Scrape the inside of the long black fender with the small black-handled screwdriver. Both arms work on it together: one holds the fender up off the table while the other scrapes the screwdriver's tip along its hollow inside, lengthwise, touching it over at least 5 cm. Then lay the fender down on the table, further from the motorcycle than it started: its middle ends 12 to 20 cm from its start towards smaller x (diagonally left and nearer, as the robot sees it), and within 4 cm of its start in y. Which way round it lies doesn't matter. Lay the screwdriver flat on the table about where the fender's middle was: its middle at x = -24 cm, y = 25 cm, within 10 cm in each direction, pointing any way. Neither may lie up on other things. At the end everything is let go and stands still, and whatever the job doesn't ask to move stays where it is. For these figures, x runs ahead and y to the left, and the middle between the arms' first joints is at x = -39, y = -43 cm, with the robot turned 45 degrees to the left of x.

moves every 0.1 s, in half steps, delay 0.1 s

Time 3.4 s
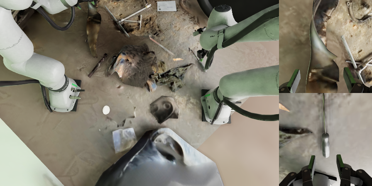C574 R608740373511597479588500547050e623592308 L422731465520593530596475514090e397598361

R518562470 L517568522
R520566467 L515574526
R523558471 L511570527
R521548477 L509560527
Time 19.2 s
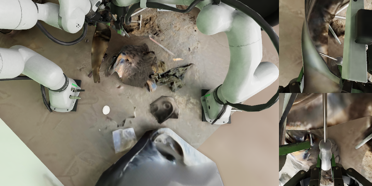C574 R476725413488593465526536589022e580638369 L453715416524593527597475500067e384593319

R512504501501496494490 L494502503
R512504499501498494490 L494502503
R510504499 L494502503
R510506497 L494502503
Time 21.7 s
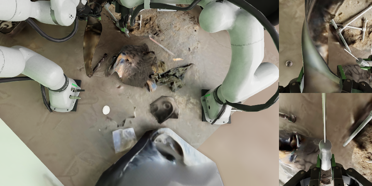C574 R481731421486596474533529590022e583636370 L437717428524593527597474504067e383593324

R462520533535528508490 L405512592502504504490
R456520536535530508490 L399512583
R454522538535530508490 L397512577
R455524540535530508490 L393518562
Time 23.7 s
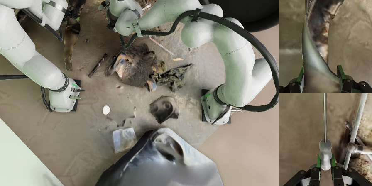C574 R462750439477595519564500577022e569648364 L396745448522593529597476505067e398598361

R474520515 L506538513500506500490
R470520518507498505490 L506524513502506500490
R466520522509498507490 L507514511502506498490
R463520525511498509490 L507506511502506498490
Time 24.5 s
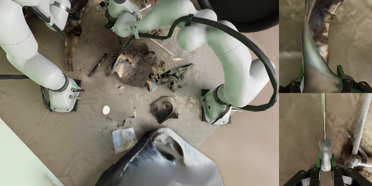C574 R457753443473593523564500577022e567656365 L396751449521594528597477504067e402601367

R461524525512500513490 L504500503
R463524525512500513490
R462526523511500511490
R464526522511498511490
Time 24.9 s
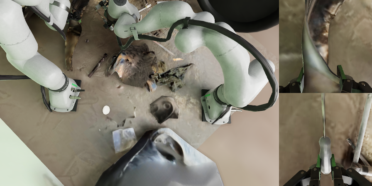C574 R454754446469591526564500577022e566660365 L397750450522593528597476502067e402601367

R466526520511498511490
R468528520511498511490
R470528520511498511490
R472530518509498509490
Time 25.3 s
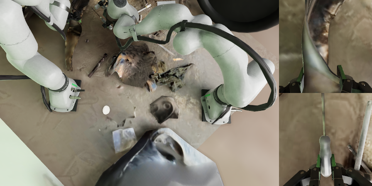C574 R451755448466590528564500577023e565664365 L397751450522593528597476502067e402601367

R476530515509498507490
R479528511509498507490
R483526508507498505490
R486524504506498503490
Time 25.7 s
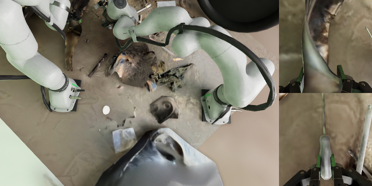C574 R449756449464588530564500576022e564668365 L397751450522593528597476502067e402601367

R488522503506498503490
R488514501504498503490
R490506501504498503490
R490506501
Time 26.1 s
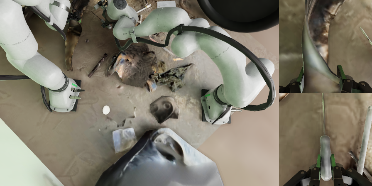C574 R449756450463588531564500577022e564669365 L397751450522593528597476502067e402601367

R492506501
R492506501
R492506501
R492506501
R492506501
R494506501
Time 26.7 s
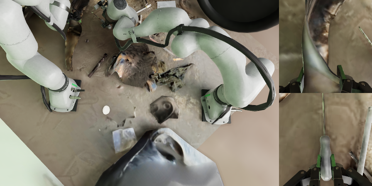C574 R448756450463587531564500577022e564669365 L397751450522593528597476502067e402601367

R496504499
R496504499
R498504498
R498504498
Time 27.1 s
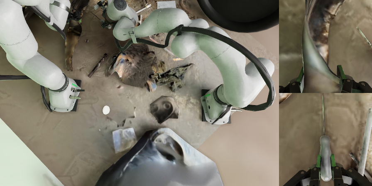C574 R448757450462587532564500577022e564670365 L397751450522593528597476502067e402601367

R500504498
R500504498
R500504498
R500504498
R500504498
R500504498
R500504498
R500504498500500500521 L500500498500500500524
R500504498500500500521 L500500498500500500524
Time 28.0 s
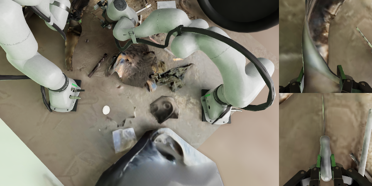C574 R447757450462587532564500577022e563671365 L397751450522593528597476502067e402601367

R500504498500500500521 L500500498500500500524
R500498500500500500512 L500500498500500500517
R501486506 L500500498500500500507
R503484508
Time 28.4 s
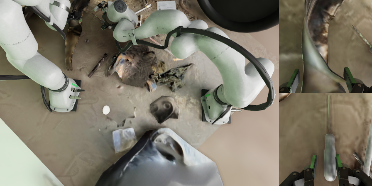C574 R447759449462587532564500577043e563672364 L397751450522593528597476502091e402601367

R503486506
R504490501
R504494500
R506498497
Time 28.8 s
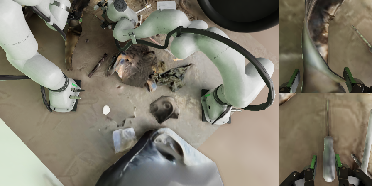C574 R447757450461586533564500577043e563672364 L397751450522593528597476502090e402601367

R506498497
R506498497
R506498497
R507490495 L495486495
R509482493 L493472491
R513472490 L490458487
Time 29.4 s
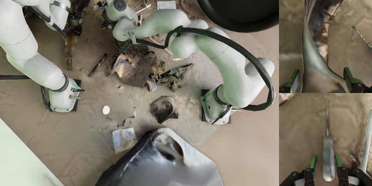C574 R447756450461586533564499577043e563671364 L397751450522593528597476502090e401601367

R515466488 L488446481
R518460484 L489440479
R520456481 L491440475
R524450479 L493440475
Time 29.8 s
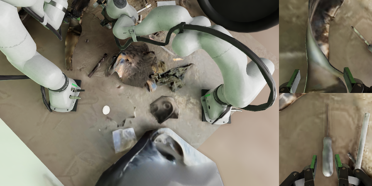C574 R448751450462587532564499577043e564665365 L395746449521594528597477501090e398599363

R525444477 L495442474
R527438475 L495442474
R527434473 L495444474
R527438473 L493442473
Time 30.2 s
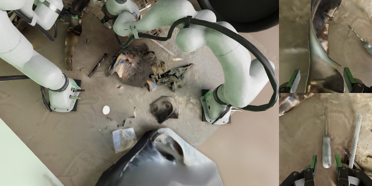C574 R450742448463587532564499577043e566655364 L394739447521594527597478501090e392595355

R525444473 L491440473
R521456475 L489436473501496496500
R517466478 L489436473501496496500
R512480480 L497450476501496496500
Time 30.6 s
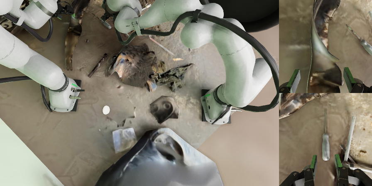C574 R453734447463587532564498577043e568646363 L392733445521594527598478501090e386594348

R506490485 L504466479501496494500
R501498488 L508480481
R499500490 L506490485
R497500490 L504492487
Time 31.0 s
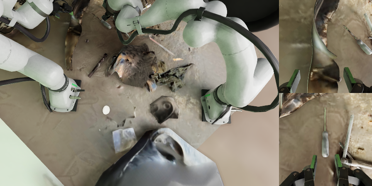C574 R455732445464588532564498577043e570642362 L391728444522593529597477501090e381593340

R495500493 L505492491
R495498495 L503492492
R495498495 L503494494
R498498496 L501496496
